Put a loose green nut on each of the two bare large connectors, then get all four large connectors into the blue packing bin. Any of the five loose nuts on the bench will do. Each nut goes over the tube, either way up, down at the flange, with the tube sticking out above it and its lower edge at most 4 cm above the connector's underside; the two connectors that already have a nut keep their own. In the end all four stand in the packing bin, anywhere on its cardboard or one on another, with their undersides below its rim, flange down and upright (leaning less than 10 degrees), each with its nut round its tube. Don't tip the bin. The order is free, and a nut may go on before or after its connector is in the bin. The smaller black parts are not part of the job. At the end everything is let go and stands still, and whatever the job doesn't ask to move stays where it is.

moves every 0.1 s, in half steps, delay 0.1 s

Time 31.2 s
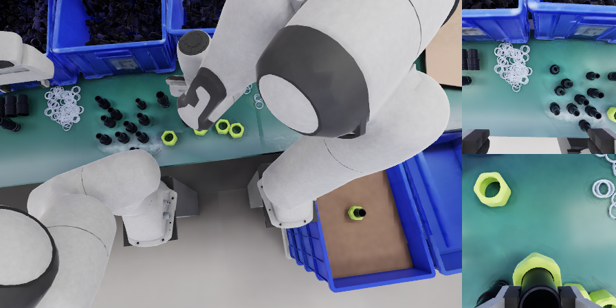C577 R481694340500600500600500494029e531553292 L375644325500600500599500515078e438557229

R513492495
R508492497
R504492499
R502496499
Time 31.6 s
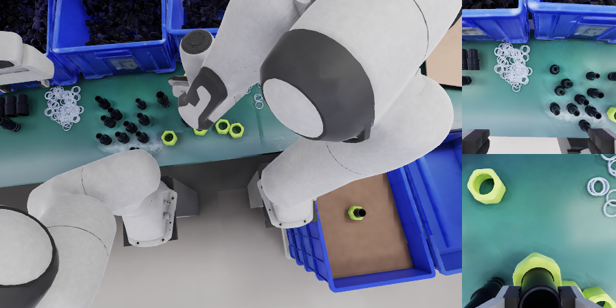C577 R483693340500600499600500495029e532552291 L375644325500600500599500515078e438557229

hold
hold
hold
hold
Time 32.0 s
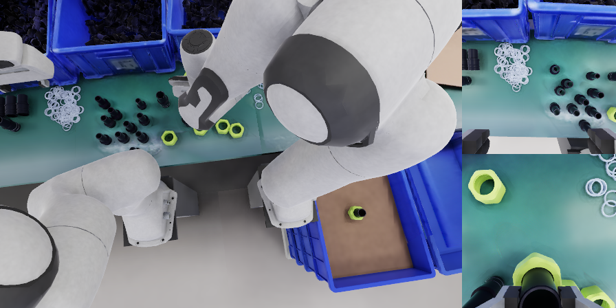C577 R483693339500600499600500495029e533552290 L375644325500600500599500515078e438557229

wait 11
R499502504e499500503
R508502510e501500504
R520500523e504500505
R538500536e509500508
R557500548503498501490e512500511
R574502557e517500511
R592502559503496501490e518500511
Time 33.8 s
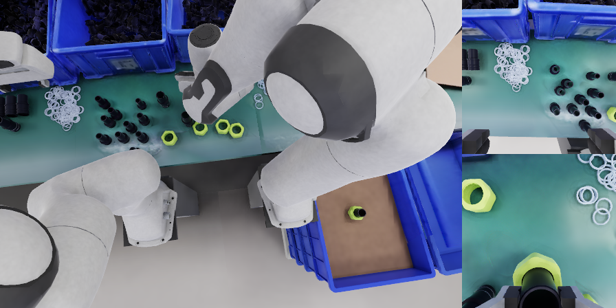C577 R488693344500600499600500495029e534552291 L375644325500600500599500515078e438557229

R608502562502494499490e523498511
R624502561502494499490e526498508
R640502556502494499490e530498507
R654502549502492499490e531498504
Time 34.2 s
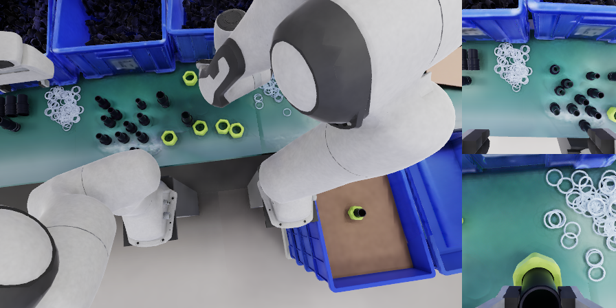C577 R507693355500600498600500496029e538552293 L375644325500600500599500515078e438557229

R666502540504492501490e534498501
R677500528504492501490e537496496
R685498515504492501490e537496491
R690498500506490498490e537496485
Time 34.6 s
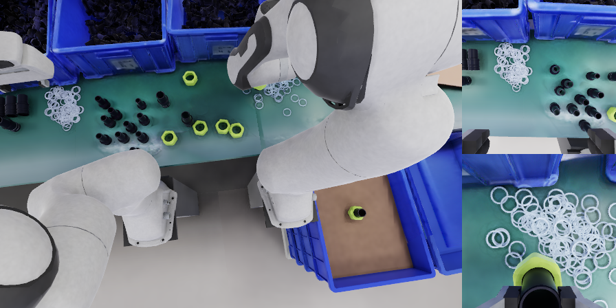C577 R530694361500600497600500498029e543552295 L375644325500600500599500515078e438557229

R693496483506490498490e536496481
R693496466506490498490e534494476
R691494445506490498490e532494470
R683492429506490498490e528494465
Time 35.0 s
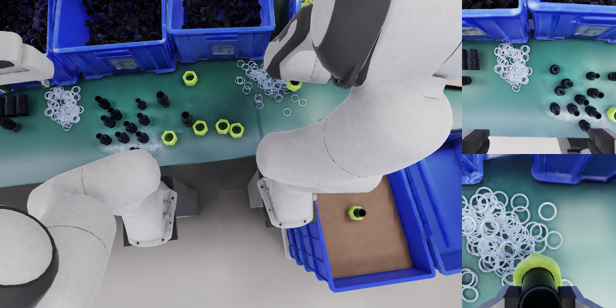C577 R564696358499600497600501500029e550552295 L375644325500600500599500515078e438557229

R673492413506490498490e522494461
R662490398505490496490e519494457
R649490386507490496490e515494457
R632490374507490496490e510494454
